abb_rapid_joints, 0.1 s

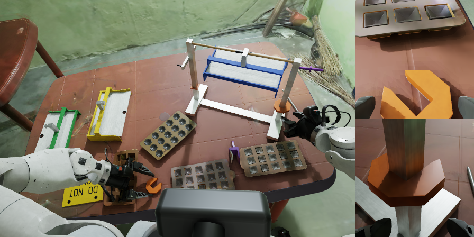R joints -25 -15 -8 -104 79 2 -10, 503 -250 85, 77 34 -53, 41 -91 0, 45. L joints -28 -22 84 -100 -47 -30 -32, 269 235 18, 2 -74 -67, -100 -2 0, 66. Camera -4 -11 851, 54 17 -82, 9 -99 -14
T_ROB_R: MoveAbsJ [-24.9,-15.2,-7.7,-104.1,78.6,1.7,-9.7], vmax, fine, tool0;
T_ROB_R: g_MoveTo 44.8;
T_ROB_L: MoveAbsJ [-28.0,-22.1,84.4,-99.6,-47.4,-30.2,-31.9], vmax, fine, tool0;
T_ROB_L: g_MoveTo 65.7;

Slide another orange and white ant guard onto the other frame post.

T_ROB_R: g_MoveTo 45.7;
T_ROB_L: MoveAbsJ [-26.9,-22.6,83.7,-99.7,-47.4,-30.1,-31.1], vmax, fine, tool0;
T_ROB_L: g_MoveTo 66.5;
